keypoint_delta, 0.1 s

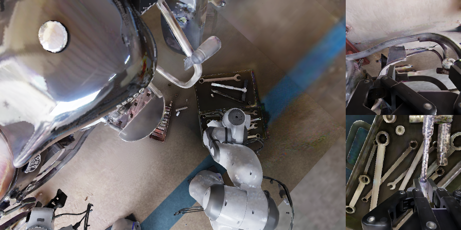R 313 1353 87, 11 99 0, -62 7 78, 18. L -473 1031 -230, -24 88 40, -86 0 -51, 89. Camera 1399, 1 100 10, 100 -1 0

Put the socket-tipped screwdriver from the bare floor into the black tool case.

R509517510488502516510499487 L500500500496500498504500502
